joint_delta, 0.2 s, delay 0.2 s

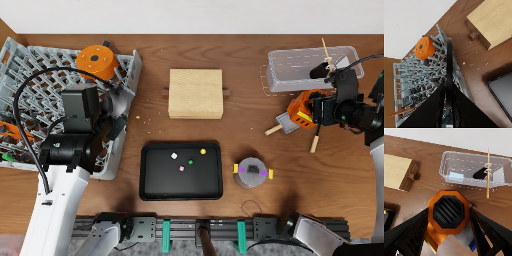R joints -19 77 67 -45 -21 -27, 344 -315 214, 62 15 -77, 23 -97 0, 68. L joints -2 64 58 -43 -4 37, 316 261 218, 65 8 -75, -43 -78 -45, 7. Camera 64 35 789, 33 1 -94, 1 -100 0

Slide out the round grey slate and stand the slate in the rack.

R500500500500500500459 L640561645353584413493
